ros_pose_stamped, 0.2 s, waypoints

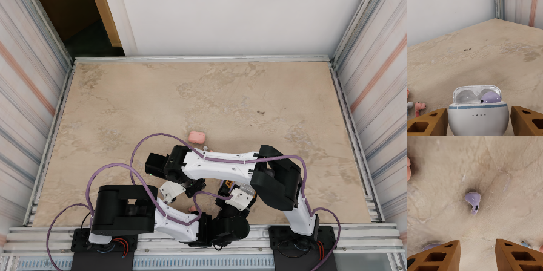R 169 30 63, 22 -14 -96, 82 56 11, 26. L 141 -116 116, 89 -41 -18, -44 -89 -15, 49. Camera -167 -7 962, 49 0 -87, -1 -100 -1
right_pose: {position: {x: 0.1685, y: 0.0297, z: 0.0633}, orientation: {x: 0.468, y: 0.873, z: -0.009, w: 0.133}}
right_gripper: {position: 0.0263}
left_pose: {position: {x: 0.1405, y: -0.1162, z: 0.1158}, orientation: {x: 0.736, y: -0.221, z: 0.633, w: 0.086}}
left_gripper: {position: 0.0490}

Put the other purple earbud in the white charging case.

right_pose: {position: {x: 0.1681, y: 0.0278, z: 0.0646}, orientation: {x: 0.469, y: 0.874, z: -0.005, w: 0.128}}
right_gripper: {position: 0.0274}
left_pose: {position: {x: 0.1406, y: -0.1162, z: 0.1158}, orientation: {x: 0.736, y: -0.223, z: 0.633, w: 0.086}}
left_gripper: {position: 0.0062}
